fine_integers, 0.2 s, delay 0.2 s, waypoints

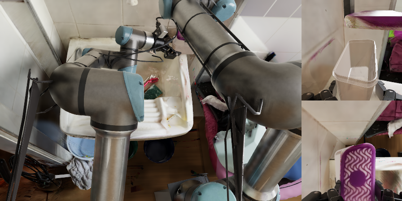R 648 -356 153, 0 0 -100, -98 20 0, 61. L 669 -343 38, 5 -87 -49, -100 -6 -1, 71. Camera 83 7 862, 37 -18 -91, -22 -97 10
64791,-35564,15340,19916,-24280,24,6099,66933,-34258,3789,16287,-15458,9572,7129

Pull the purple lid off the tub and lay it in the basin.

64035,-34369,14840,19906,-24294,35,2175,65769,-25794,5789,16328,-15498,9617,7127
